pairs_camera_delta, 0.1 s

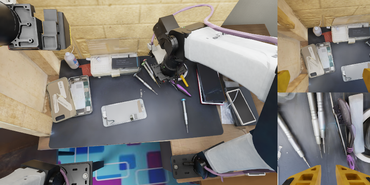R 91 -55 575, -7 26 96, 90 -41 17, 18. L -204 -108 304, -8 -14 99, 100 -4 7, 94. Camera 570, 4 -37 -93

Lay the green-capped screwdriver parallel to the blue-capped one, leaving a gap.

R: position x=-18 y=-12 z=+4 rotation rx=+0.3 ry=-3.5 rz=-3.6 grip=-1 | L: grip=+1
